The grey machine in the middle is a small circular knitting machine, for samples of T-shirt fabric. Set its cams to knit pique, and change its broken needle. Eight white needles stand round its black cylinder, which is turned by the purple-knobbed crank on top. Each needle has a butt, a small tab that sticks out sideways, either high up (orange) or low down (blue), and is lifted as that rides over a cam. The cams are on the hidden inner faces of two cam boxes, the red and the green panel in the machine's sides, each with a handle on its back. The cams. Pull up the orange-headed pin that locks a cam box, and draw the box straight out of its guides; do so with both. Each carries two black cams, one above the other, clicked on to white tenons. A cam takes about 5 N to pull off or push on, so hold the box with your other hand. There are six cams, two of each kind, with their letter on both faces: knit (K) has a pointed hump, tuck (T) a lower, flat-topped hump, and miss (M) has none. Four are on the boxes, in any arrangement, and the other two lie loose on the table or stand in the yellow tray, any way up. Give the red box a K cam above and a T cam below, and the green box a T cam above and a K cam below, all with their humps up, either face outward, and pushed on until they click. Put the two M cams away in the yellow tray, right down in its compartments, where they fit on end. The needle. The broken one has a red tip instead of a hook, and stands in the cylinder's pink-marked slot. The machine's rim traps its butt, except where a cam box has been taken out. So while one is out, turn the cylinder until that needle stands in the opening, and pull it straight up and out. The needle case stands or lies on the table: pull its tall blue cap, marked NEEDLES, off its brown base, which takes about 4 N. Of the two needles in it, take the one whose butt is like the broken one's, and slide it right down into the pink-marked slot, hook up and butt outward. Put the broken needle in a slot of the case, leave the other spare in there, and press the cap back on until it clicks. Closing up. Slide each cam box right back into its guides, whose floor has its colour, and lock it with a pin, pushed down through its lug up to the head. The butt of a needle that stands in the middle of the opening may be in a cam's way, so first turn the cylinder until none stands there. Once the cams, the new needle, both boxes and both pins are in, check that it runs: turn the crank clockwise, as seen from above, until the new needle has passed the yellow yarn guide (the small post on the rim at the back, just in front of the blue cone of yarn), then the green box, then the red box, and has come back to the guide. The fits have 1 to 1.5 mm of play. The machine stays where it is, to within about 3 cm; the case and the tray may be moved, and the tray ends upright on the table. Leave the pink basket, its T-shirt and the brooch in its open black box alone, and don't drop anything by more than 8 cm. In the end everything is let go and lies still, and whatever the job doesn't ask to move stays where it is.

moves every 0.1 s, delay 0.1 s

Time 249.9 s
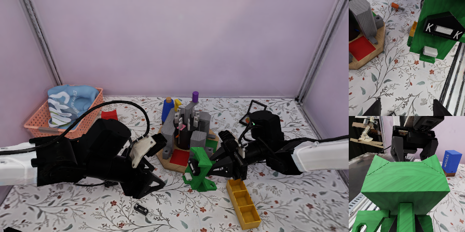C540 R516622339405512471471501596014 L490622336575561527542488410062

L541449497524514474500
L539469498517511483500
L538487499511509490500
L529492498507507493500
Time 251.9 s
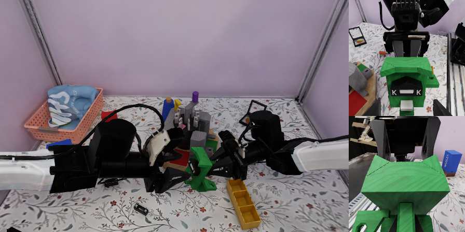C540 R516622339405512471471501596014 L504613335589538526528499404062

L499504500
L499504500
L499504500
L499503499
L499503500
L500502500
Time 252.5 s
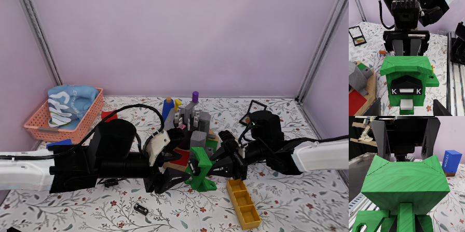C540 R516622339405512471471501596014 L504614335588539525528499404062

hold
hold
L504501503500499499506
L508502505500499498506
L511503505
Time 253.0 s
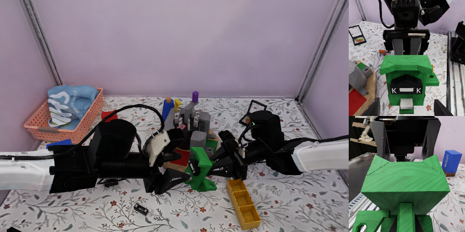C540 R516622339405512471471501596014 L504614335588540525528499404065

L514504506
L514503506
L514501506
L512498504501500497500
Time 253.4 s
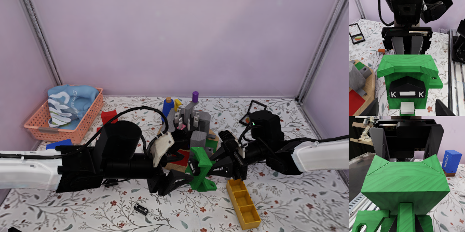C540 R516622339405512471471501596014 L506616336588540525528499404067

L512500504
L512501503500500498500
L512502503
L510501503
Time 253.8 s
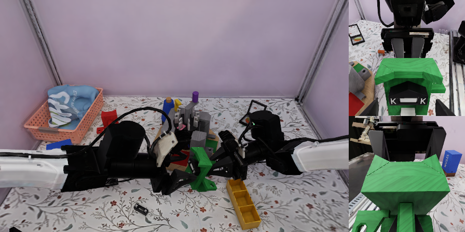C540 R516622339405512471471501596014 L508617337588541525528499404067

L508499502
L506498502
L506497502
L506498502
L506498502
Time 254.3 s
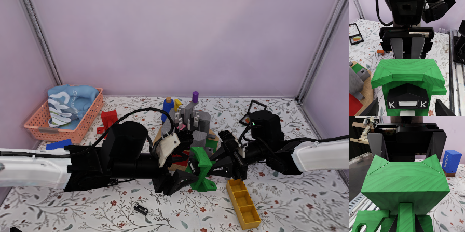C540 R516622339405512471471501596014 L509617337588540525527499404067

L505498502
L503499501
hold
hold
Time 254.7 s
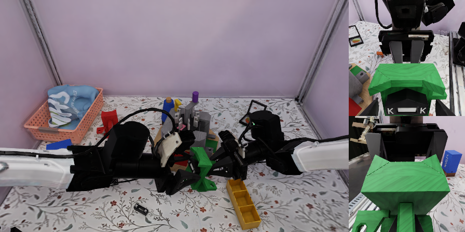C540 R516622339405512471471501596014 L510617337589539525527498404067

hold
hold
hold
L500501501500500501460
